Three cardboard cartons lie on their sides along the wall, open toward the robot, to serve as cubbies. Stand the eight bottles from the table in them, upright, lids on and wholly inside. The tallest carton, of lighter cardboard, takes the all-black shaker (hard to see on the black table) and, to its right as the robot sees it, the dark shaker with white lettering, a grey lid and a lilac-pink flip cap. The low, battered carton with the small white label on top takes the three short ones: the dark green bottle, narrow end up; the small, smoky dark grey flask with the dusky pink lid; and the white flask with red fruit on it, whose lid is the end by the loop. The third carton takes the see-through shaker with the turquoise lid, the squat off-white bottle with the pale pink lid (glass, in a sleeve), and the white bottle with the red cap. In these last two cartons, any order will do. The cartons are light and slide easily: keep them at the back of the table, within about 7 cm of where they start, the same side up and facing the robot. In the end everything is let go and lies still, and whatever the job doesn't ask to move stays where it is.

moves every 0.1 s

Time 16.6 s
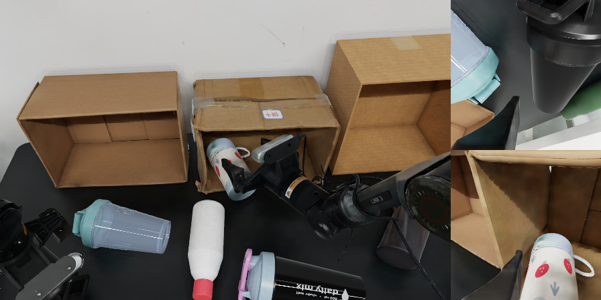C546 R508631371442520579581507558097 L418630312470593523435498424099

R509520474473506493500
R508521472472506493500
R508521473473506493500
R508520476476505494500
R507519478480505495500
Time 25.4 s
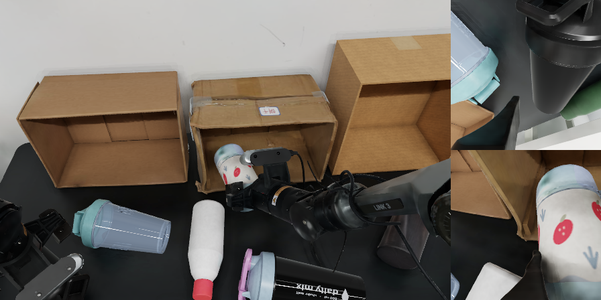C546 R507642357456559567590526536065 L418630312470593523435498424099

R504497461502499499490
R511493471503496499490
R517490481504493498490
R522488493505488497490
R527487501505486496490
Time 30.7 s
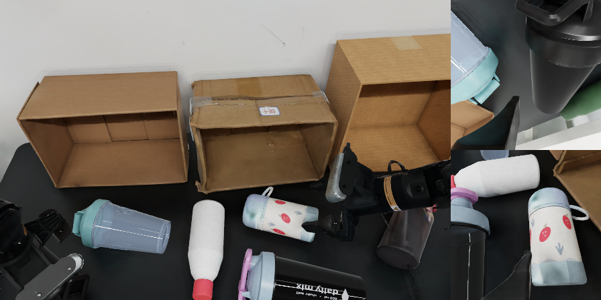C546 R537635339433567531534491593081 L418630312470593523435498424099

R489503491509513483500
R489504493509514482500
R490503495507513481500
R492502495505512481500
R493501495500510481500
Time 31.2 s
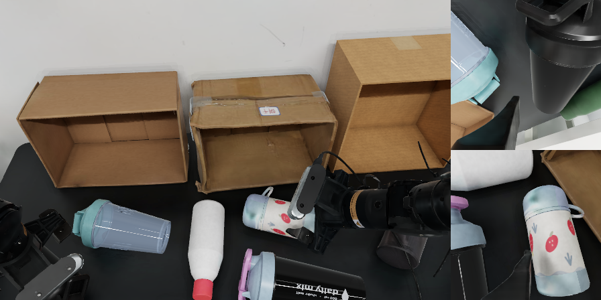C546 R532635337455575549544471585081 L418630312470593523435498424099

R493500496498508482500
R495496502496507484500
R495496501494503489500
R494496501490501488500
R494497500484498488500
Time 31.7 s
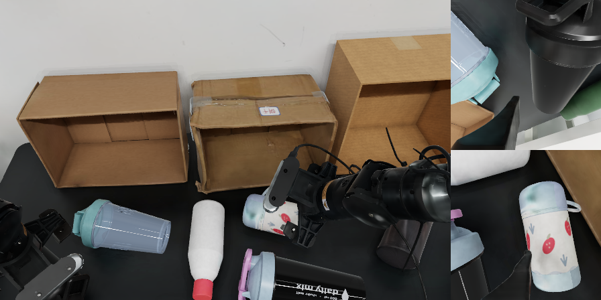C546 R530632338476585547544466583081 L418630312470593523435498424099

R494497502481497487500
R497498503478494488500
R499498503476493490500
R502498504476493492500
R503497504476492493500
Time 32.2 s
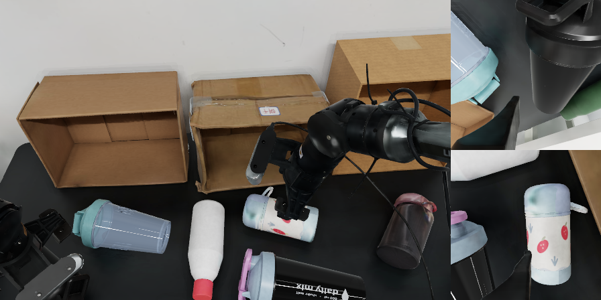C546 R527628342486597521534485593081 L418630312470593523435498424099

R503503501481494493500
R501509498485496494500
R500513496489497494500
R500513497492498495500
R500509497495498497500
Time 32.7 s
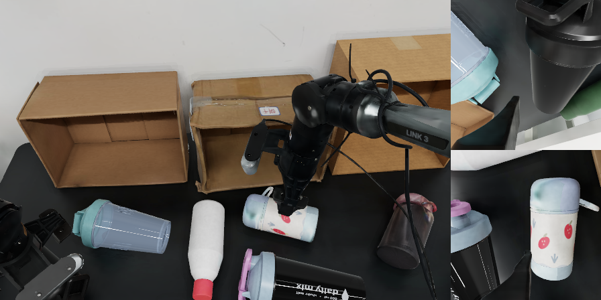C546 R528629343492600505530497595081 L418630312470593523435498424099

R500506497497499498500
R500505497
R500505498
R500505498
R501504498
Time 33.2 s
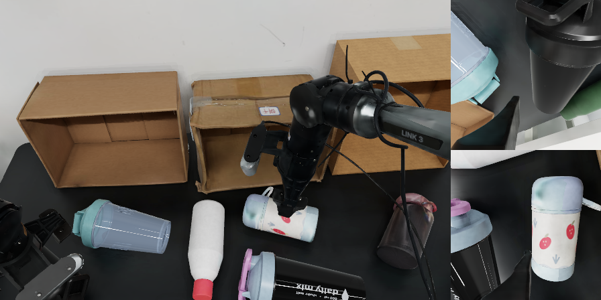C546 R528630343493600503530499595081 L418630312470593523435498424099

R501502499
hold
hold
hold
R499508500499499499517
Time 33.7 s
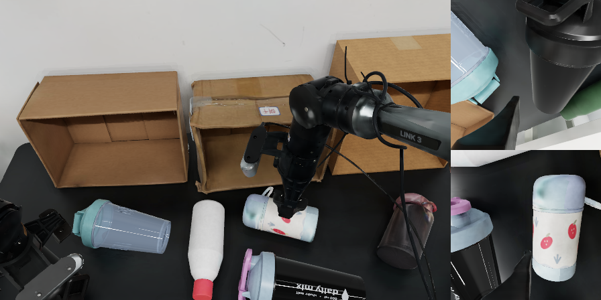C546 R528631342493600503530499596085 L418630312470593523435498424099

R499515500499499497517
R498526499499500496509
R498530499499500496500
R498529500499500497500
R498526500
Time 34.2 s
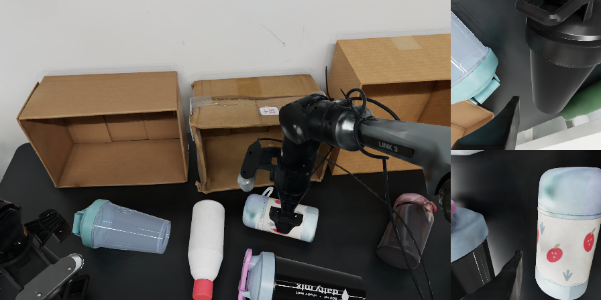C546 R528640342498600499528501596098 L418630312470593523435498424099

R499522500
R499518500
R499516499501501499500
R500514499
R500513498
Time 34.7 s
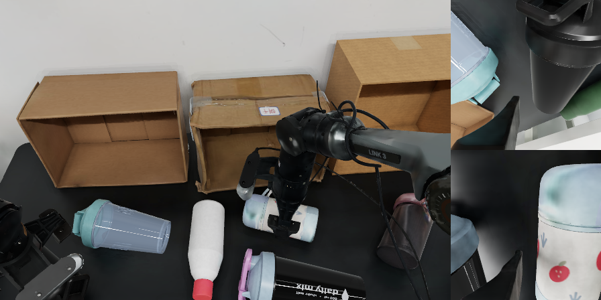C546 R528646342499600500528501596098 L418630312470593523435498424099

R500512498
R500512498
R500511499
R500508499
R500505498
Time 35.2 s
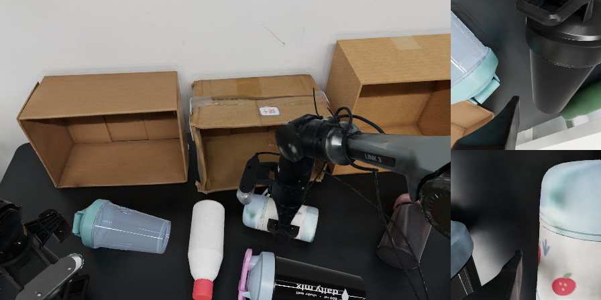C546 R528649342499600500528501596098 L418630312470593523435498424099

R500503498
R500503498
R499502499
hold
hold
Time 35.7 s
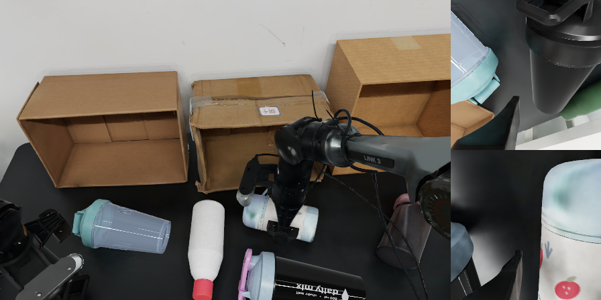C546 R528650342499600500529500596098 L418630312470593523435498424099

hold
hold
R500500500500500499460
R500500500500500499460
R500500500500500500467
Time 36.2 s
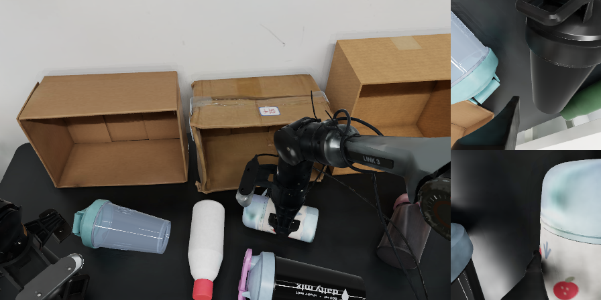C546 R528650342500600500529500596065 L418630312470593523435498424099

R500500500500500500486
R500500500500500500487
R500500500500500500487
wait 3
R500488500
R500475500
R498466501502502503490
R495456504505503506490
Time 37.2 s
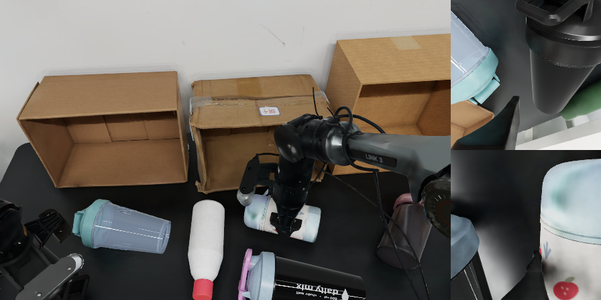C546 R528649341501600499529501596065 L418630312470593523435498424099

R489458509512506511490
R488467509515509514490
R486476509518511517490
R484479511519512518490
R483478511520512519490
